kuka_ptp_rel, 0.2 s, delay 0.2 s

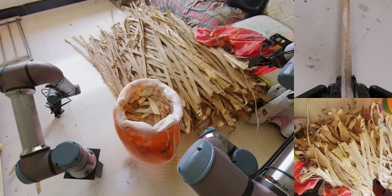R joints 46 -127 110 -95 -69 -42, 379 -442 745, 51 1 -86, -4 100 -1, 88. L joints 112 -26 94 -137 -70 41, 401 798 32, -44 18 -88, 36 93 0, 21. Camera -150 50 1265, 53 0 -85, 5 -100 2

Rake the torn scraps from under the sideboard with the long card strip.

L: PTP_REL {A1 -1.21, A2 -0.16, A3 0.81, A4 -0.94, A5 0.28, A6 0.79}
L: GRIP(0.0)
